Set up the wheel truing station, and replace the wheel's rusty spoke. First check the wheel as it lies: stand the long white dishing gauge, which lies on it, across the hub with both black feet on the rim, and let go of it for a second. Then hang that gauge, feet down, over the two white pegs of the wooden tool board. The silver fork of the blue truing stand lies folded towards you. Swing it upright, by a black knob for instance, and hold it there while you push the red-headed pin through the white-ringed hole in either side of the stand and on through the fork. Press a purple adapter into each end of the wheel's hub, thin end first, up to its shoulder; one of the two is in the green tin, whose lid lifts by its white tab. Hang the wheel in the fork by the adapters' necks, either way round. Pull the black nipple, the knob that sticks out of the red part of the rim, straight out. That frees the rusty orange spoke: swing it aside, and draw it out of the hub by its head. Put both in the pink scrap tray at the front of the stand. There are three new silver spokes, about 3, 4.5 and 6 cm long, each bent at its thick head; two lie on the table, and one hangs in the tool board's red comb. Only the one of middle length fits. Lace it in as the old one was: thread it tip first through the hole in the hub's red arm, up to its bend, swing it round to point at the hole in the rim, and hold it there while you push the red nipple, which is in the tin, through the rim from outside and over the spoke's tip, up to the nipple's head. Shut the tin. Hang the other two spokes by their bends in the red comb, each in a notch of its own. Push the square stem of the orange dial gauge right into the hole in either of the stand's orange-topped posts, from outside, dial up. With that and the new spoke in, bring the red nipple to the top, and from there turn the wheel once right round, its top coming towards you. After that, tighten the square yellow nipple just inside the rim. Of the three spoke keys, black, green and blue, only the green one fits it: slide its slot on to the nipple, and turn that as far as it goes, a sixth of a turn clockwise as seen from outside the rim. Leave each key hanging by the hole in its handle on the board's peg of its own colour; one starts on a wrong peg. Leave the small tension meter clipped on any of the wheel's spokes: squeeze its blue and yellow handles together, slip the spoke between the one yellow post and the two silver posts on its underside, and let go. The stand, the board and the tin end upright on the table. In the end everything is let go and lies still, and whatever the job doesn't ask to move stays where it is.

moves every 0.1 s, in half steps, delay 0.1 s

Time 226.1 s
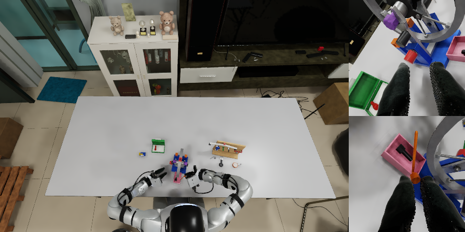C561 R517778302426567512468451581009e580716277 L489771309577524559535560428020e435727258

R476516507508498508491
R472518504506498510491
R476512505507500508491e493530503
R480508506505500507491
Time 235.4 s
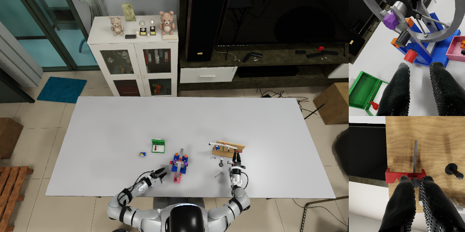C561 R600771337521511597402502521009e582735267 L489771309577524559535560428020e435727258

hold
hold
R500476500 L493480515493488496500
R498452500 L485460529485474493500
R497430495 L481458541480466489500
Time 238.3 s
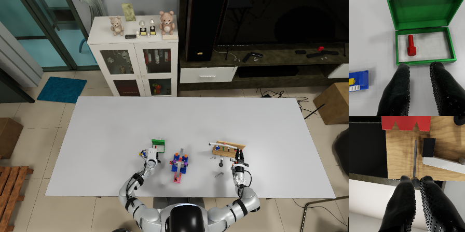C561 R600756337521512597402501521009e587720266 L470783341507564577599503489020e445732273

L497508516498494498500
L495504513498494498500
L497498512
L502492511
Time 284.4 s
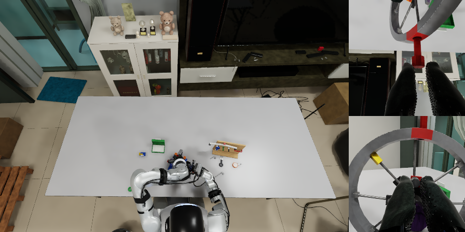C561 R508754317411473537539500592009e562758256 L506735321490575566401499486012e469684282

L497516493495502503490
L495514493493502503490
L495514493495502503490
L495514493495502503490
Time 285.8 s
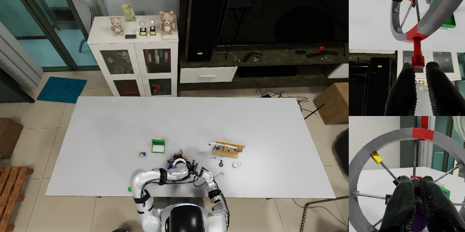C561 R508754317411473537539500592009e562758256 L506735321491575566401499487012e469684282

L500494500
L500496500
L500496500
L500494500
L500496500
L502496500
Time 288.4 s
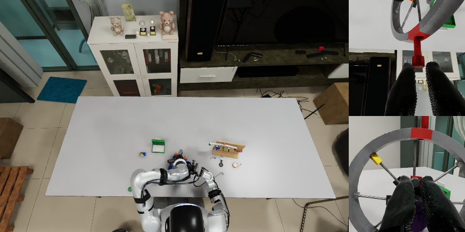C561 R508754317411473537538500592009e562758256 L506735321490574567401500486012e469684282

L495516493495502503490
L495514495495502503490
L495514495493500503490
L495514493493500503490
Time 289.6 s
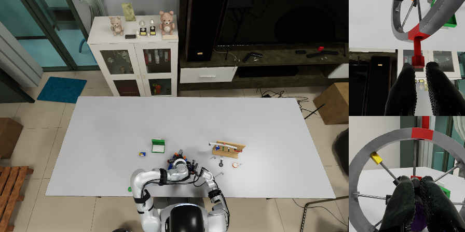C561 R508754317411473537538500592009e562758256 L506735321491574567401500487012e469684282

L502494500
L502494500
L502494500
L502496500
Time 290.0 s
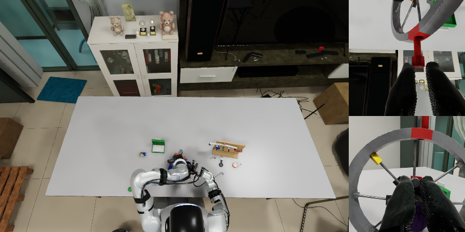C561 R508754317411473537538500592009e562758256 L506735321491574567401499487012e469684282

L502494500
L502496502
L502496502
L500496502
hold
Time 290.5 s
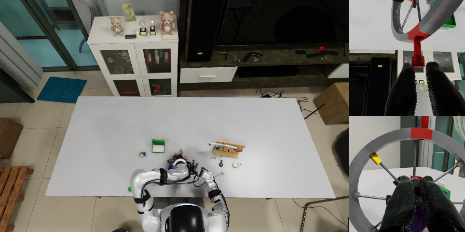C561 R508754317411473537538500592009e562758256 L506735321491574566401499487012e469683281

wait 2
R500500502498502502491 L498498500498500502490
R500500502494502501491 L497498497495500503490
R500500502489500502491 L497500497495500503490
R500500502489500502491
R502500502491500502491
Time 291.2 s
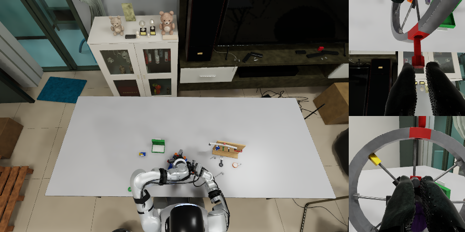C561 R508754317411474538539503592009e563758255 L506734321491575565401498488012e469683281

hold
hold
hold
hold
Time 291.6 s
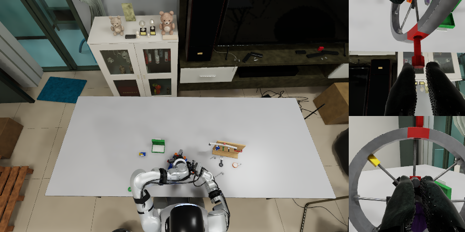C561 R508754317411474539539505592009e563758255 L506734321490575565401498487012e469683281

L498500500
L496500499500500502490
L498502498
L498506498
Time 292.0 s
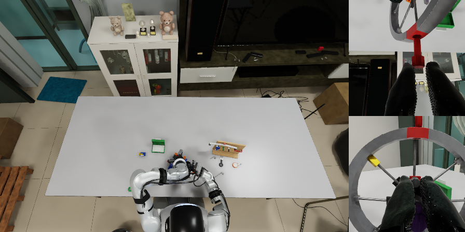C561 R508754317411474539539506592009e563758255 L506734321490575565401498487012e469683281

L500508498
L500510498
L498512498
L498514498
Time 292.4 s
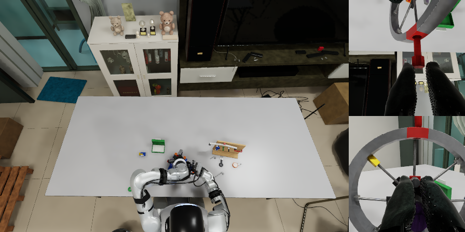C561 R508754317411474539539506592009e563758255 L506734321490575565401498487012e469683281

L498516498
L498516498
L498514498
L498510498
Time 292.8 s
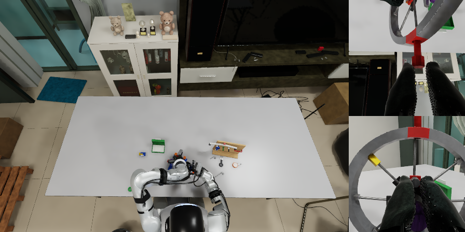C561 R508754317411474539539506592009e563758255 L506736321490575565401498487012e469684282

L498510498
L498508498
L498508498
L498508498
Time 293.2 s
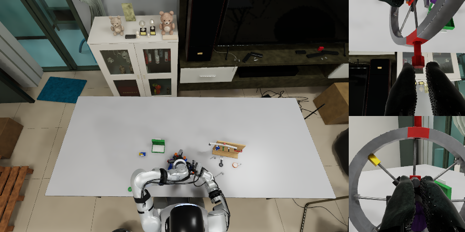C561 R508754317411474539539506592009e563758255 L506736321490575565401498487012e469684282

L498506498
hold
hold
hold
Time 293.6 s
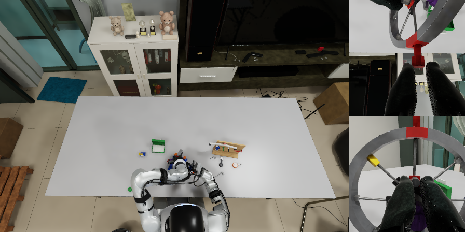C561 R508754317411474539539506592009e563758255 L506737320490575565401497487012e469684282

R500500500500500500509
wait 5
L500504500
L500506500
L500508500
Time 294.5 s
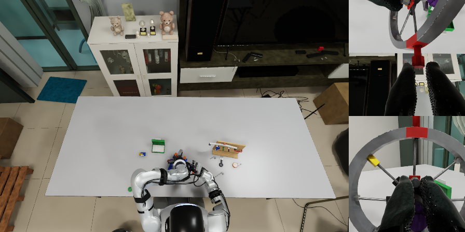C561 R508754317411475539539506592010e563758255 L506737320490576565401497487012e469684282

L500508500
L502510500
L502510500
L500510500
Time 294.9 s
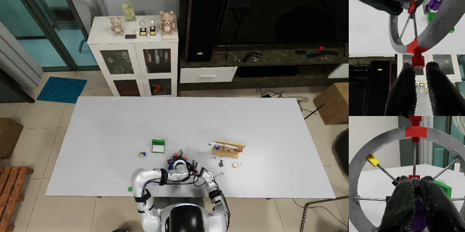C561 R508754317411475539539506592010e563758255 L506739320490576565401497487012e470685283

L500508500
L500508500
L500510500
L500508500
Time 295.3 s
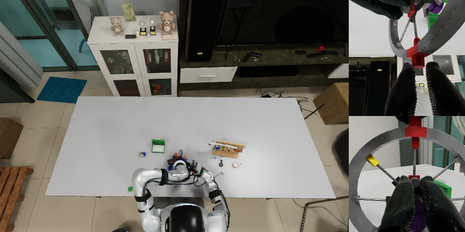C561 R508754317412475539539506592010e563758255 L506740320490575565401497487012e470686283

L500506498
L500506498
L498506498
L500506498
L500506498
L498506498
L498506498
L498506498
L498506498
L498506498
L498506498
L498506498
R500498500500500502514 L498506498498500502514
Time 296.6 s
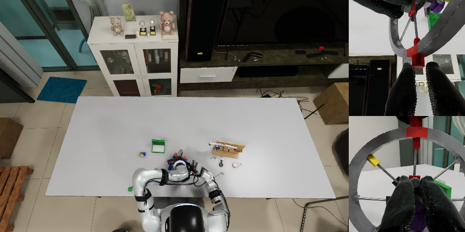C561 R508754317412475539539506592010e563758255 L506740320490575566401498487012e470686283

R500500500500500502509 L498506498498500502509
L498504498498500500506
L502496500
hold
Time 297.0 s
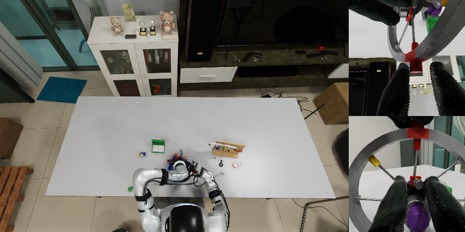C561 R508754317411474538538506592019e563758255 L505741320489576565401496487021e470686284

L502496500
R518504494 L506476483
R536510485 L508454465
R546512479 L505430468498492491500
R543506483 L500428480493486484500
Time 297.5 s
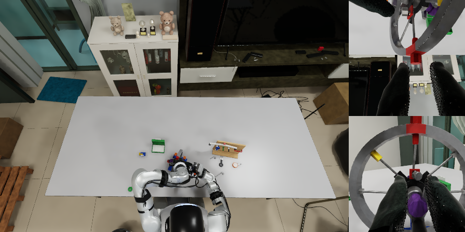C561 R512756315412474539539507592019e564758253 L506737317490576564401498487021e469684282

R534506487 L496436489492484482500
R531506489 L497444493494484482500
R529506490 L499452496493486484500e490476473
R526506492 L498458500495486485500e494478474
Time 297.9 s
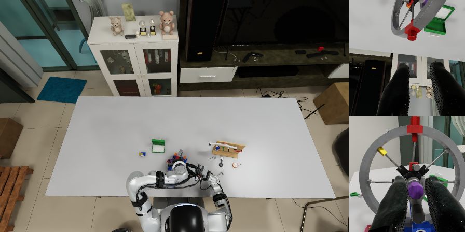C561 R517757313412473539538507592019e567757250 L505727314491580560403506478021e466680278

R522504493 L496468501495488487500
R518504494 L493478503496488489500
R515504497 L497480503498492491500
R511502498 L498478502496490489500
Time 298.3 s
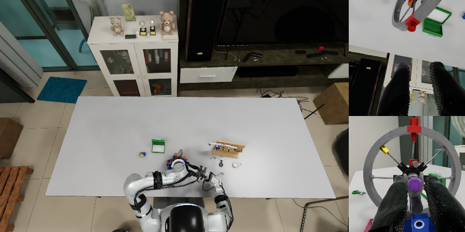C561 R520758311412473539538507592019e568757249 L505722314493582557405511472021e464678274

R506502499 L496476501495486485500e494488482
R504502499 L494476501494482480500e494486480
L494482501496484483500
L495492503496488489500
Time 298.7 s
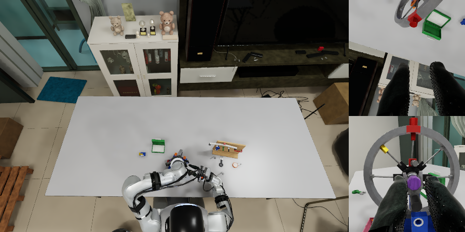C561 R521758311412473539539507592019e568757249 L504719313496584553408518465021e463676272

L499492504499494496500
L499492506
L499494504
L499494504
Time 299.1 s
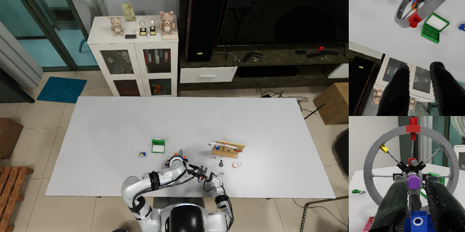C561 R521758311412474539539507592019e568757249 L504719313497585552410520462021e463676272

L499494504
L499496504
hold
hold
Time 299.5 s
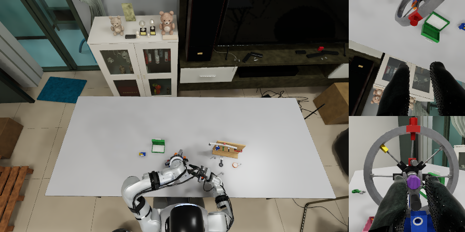C561 R521758311412474539539507592019e568757249 L504718314497585552410520461021e463676272

hold
L496502499496490489495
L492504498491480477495
L489516495487472468500
L491524494485472466500
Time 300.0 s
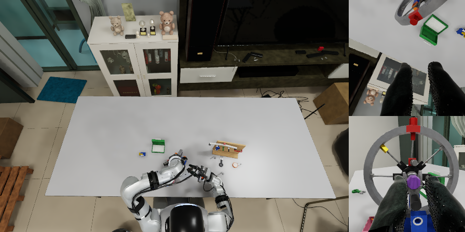C561 R521758311412474539539507592019e568757249 L503718314499587550415526453016e462677272

L491532494485472466500
L493536494485472466500
L493538492487472468500
L493536492487472468500
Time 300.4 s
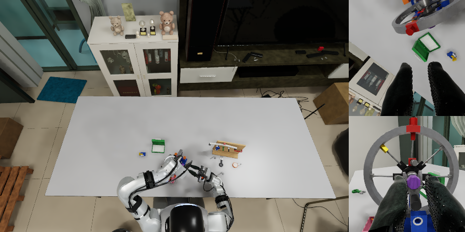C561 R521758311412474539539507592019e568757249 L501724313508590542432536436016e457680272

L493534494487472466495
L493536494487472466495
L493534494487474466500
L493534494487474468500
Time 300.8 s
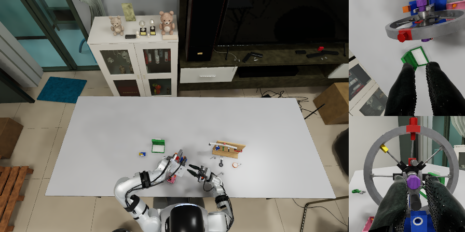C561 R521758311412474539539507592019e568757249 L499731313519591536453541422012e453684273

L495532495489474469500
L495532493489474469500
L495532493489474467500
L495532495489474467500
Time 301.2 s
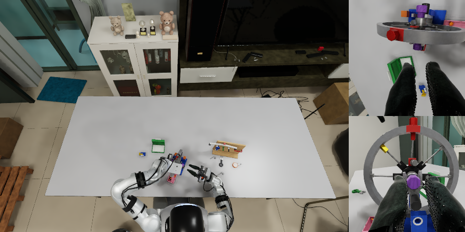C561 R521758311412474539539507592019e568757249 L496737312530590533476541412012e448690273

L497530495489474467500
L497530495489474467500
L497530493489474467500
L499530494489476467500
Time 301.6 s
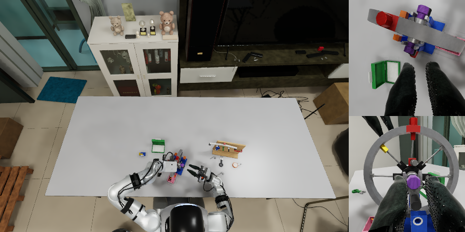C561 R521758311412474539539507592019e568757249 L494744312540585532501535406012e443696271

L501536494489476467495
L501542496489476465495
L498554498489474465500
L496564499491474467500
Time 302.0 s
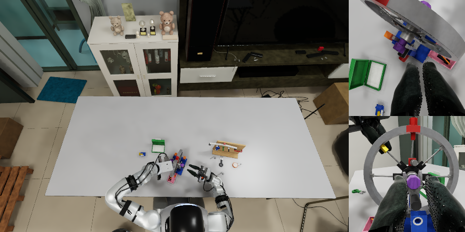C561 R521758311412474539539507592019e568757249 L493753311551580533523525406005e439702268

L502544498495484478500
L504544501498488481500
L502556498498488481500
L501574496494486480500
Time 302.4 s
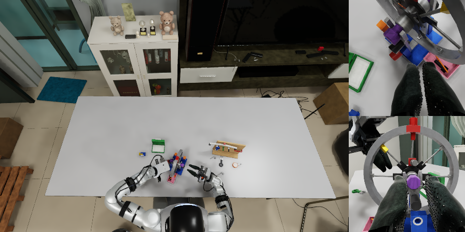C561 R521758311412474539539507592019e568757249 L491763311557574536537516408005e437708267

L500572500496486481500
L502570502498488481500e500564498
L502572502498488481500e503568495
L504538509503492486500
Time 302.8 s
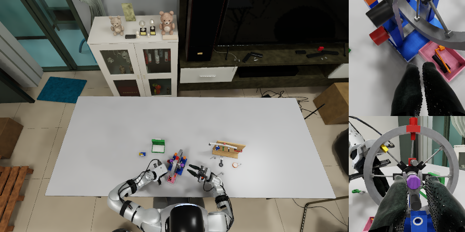C561 R521758311412474539539507592019e568757249 L490779309560571537547505412005e437718267

L510532510505492487495
L512540503501492488495
L511546498499492487500
L515522497502496492500
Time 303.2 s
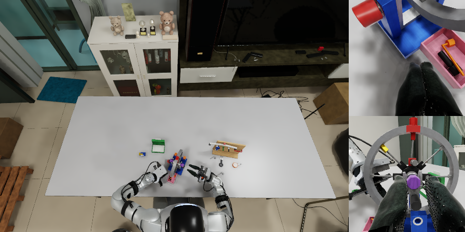C561 R521758311412474539539507592019e568757249 L491788310563567540553501415000e438726267

L524504493
L531494490
L532494487
L530494486
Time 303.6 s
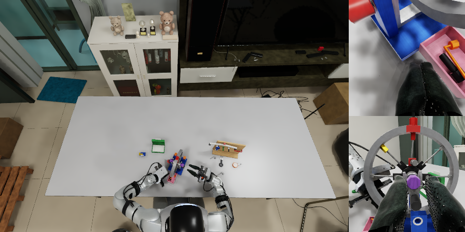C561 R521758311412474539539507592019e568757249 L493791310563565542554502416000e440729267

L529492488
L531492490
L533492489
L531490489497504493500
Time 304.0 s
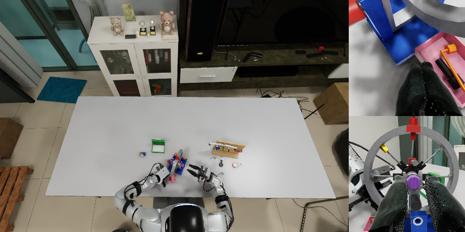C561 R521758311412474539539507592019e568757249 L495791310561566543555504417000e440730268

L536488485497504493500
L538488484498504491500
L536488484498506491500
L530488486500506492500
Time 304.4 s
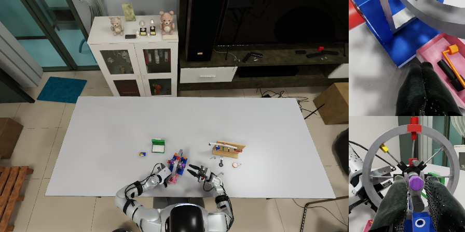C561 R521758311412474539539507592019e568757249 L497791310560567544556504417000e441730269

L525490487500506492500
L525490487500506492500
L523488487498504491500
L521490486497504493500
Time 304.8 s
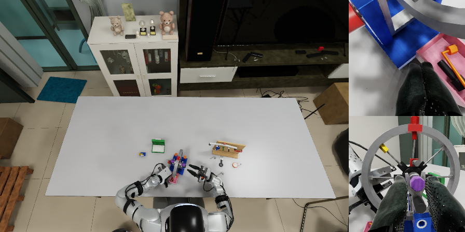C561 R521758311412474539539507592019e568757249 L498791309561567544556504417000e442731269

L519490488497504493500
L512494492
L507496497
L504498499
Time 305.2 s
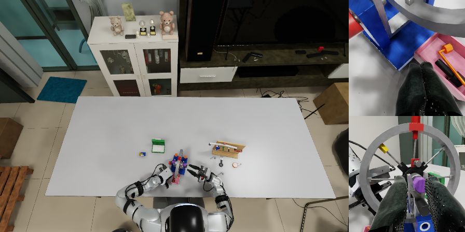C561 R521758311412474539539507592019e568757249 L500790308563566542554502416000e442731269

hold
hold
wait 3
L482480490
L464462478
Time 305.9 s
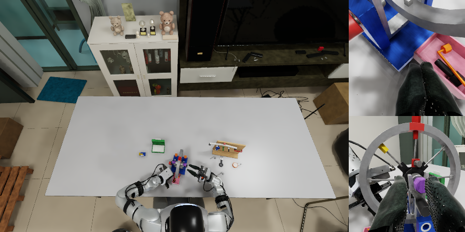C561 R521758311412474539539507592019e568757249 L500790307564565541554501416000e441730269

L451440499504488501514
L448428529508476500507
L460416561509466496508
L456416578511456498500
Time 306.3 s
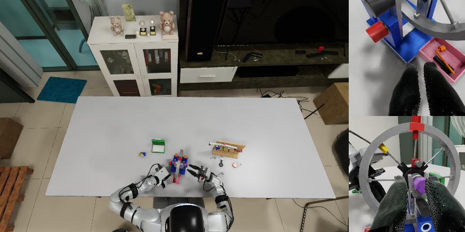C561 R521758311412474539539507592019e568757249 L494779308563562547559501420007e436723265

L458420589509452496512
L453426590509450496509
L451446590509450498512
L447464591510450500508
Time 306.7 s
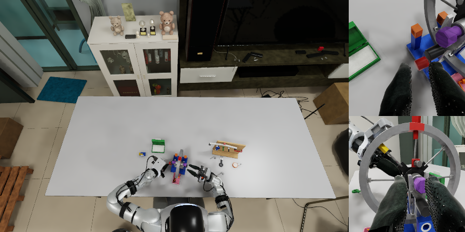C561 R521758311412474539539507592019e568757249 L490765322552556564577501437020e436718266

L459482567508462502505
L456494570508462500508
L452502577510458500508
L457502566510464500500
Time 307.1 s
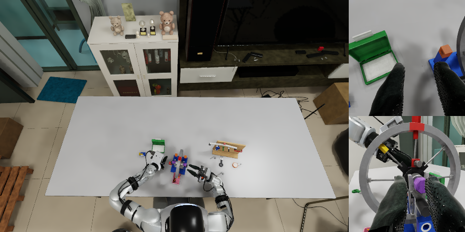C561 R521758311412474539539507592019e568757249 L487762333539553575589501454030e438719269

L453512563510464502508e517534516
L453518563510464502507
L454518568510464502500
L454504549509474504500
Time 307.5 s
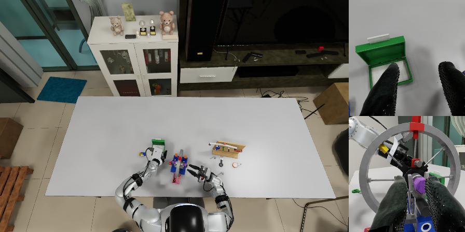C561 R521758311412474539539507592019e568757249 L484766342527549583595499470039e442726273

L459504538507478504508
L462506534507480506508
L467508536507480506505
L464506531505482505500
